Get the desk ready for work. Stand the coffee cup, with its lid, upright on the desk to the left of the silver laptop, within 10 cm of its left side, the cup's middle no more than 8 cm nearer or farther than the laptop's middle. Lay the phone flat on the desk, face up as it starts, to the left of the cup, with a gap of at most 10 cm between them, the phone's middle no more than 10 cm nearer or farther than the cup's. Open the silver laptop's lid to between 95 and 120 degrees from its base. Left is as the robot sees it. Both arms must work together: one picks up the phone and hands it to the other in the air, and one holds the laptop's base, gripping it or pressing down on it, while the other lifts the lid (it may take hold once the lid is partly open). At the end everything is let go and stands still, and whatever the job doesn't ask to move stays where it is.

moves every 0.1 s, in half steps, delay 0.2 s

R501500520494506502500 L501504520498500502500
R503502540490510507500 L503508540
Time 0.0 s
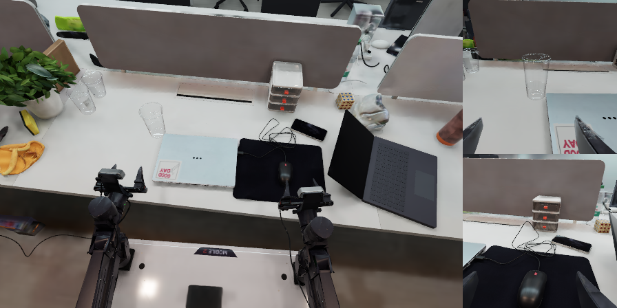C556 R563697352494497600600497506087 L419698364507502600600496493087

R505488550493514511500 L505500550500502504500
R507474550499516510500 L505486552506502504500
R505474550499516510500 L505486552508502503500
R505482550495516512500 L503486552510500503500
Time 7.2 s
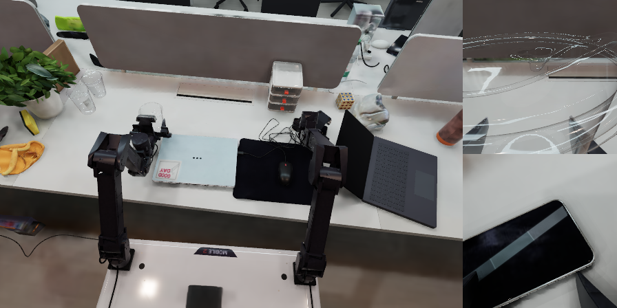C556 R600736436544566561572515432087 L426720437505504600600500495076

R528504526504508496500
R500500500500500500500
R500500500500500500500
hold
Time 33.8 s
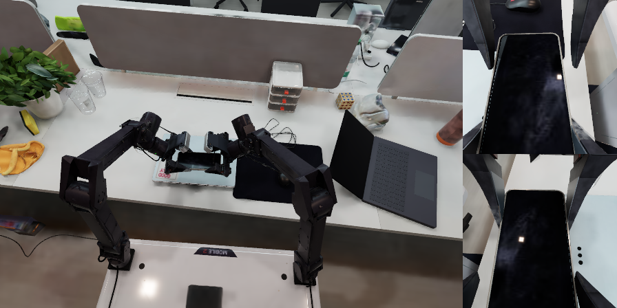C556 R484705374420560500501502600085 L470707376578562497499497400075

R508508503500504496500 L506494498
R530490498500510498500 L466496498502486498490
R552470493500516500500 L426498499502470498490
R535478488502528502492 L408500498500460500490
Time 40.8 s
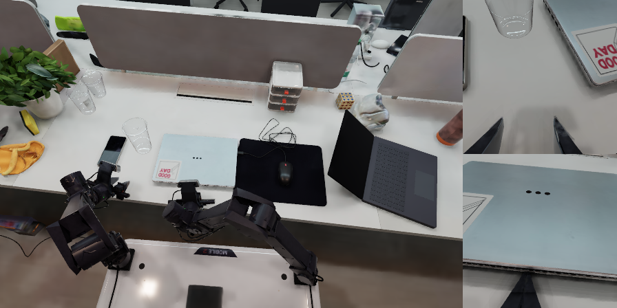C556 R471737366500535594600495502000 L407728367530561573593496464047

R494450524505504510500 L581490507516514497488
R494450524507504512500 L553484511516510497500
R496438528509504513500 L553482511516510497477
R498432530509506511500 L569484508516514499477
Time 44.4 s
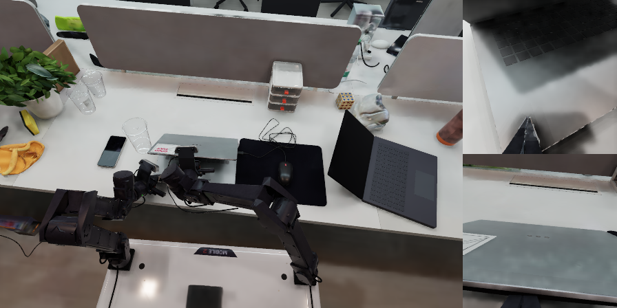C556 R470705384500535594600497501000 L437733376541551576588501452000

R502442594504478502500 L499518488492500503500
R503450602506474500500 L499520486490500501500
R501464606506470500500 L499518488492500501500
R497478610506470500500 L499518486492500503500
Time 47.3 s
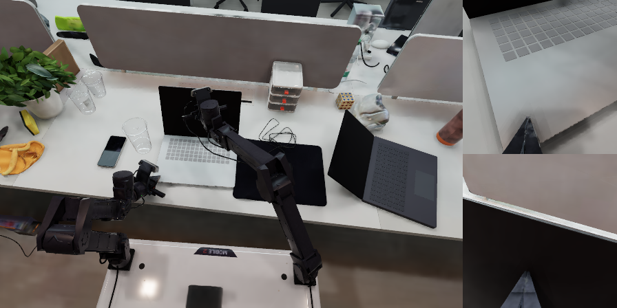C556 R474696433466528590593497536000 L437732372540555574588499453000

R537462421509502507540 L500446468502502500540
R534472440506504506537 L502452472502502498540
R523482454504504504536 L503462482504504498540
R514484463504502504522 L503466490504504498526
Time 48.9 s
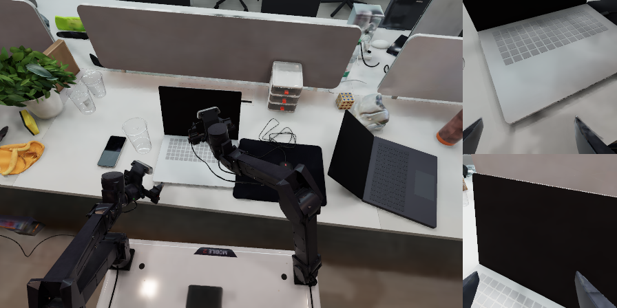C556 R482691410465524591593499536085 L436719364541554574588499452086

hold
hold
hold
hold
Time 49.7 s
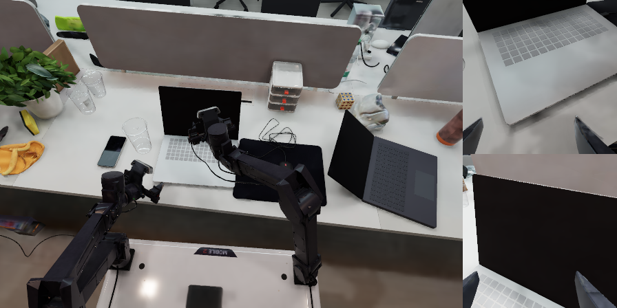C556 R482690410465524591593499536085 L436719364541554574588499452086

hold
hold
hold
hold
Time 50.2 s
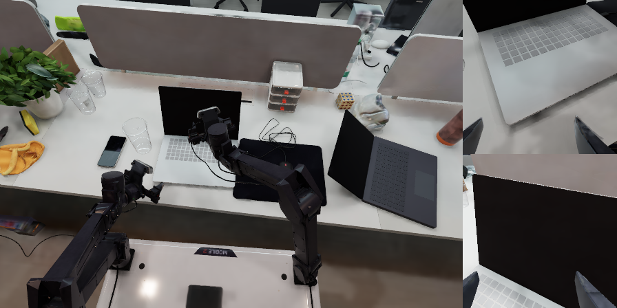C556 R482690410465524591593499536085 L436719364541554574588499452086

done
